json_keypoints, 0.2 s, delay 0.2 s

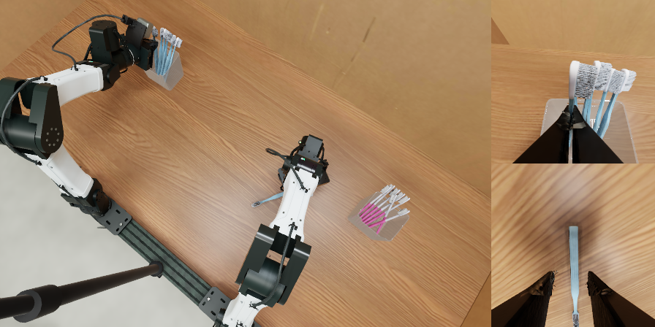R 392 -161 39, 5 -4 -100, -54 -84 1, 35. L 467 429 133, 85 6 -52, 7 -100 0, 5. Camera 170 -147 946, 21 15 -97, 62 -79 1
{"right": {"points": [386.1, -156.3, 158.6, 407.2, -137.9, 38.7, 377.5, -184.6, 39.1]}, "left": {"points": [365.2, 422.3, 195.9, 468.2, 417.1, 133.4, 466.4, 441.7, 133.3]}}

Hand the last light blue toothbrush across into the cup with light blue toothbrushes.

{"right": {"points": [384.1, -163.7, 137.9, 405.2, -145.5, 17.8, 375.8, -192.9, 18.5]}, "left": {"points": [365.2, 422.2, 195.9, 468.1, 419.1, 133.5, 466.7, 439.1, 133.4]}}
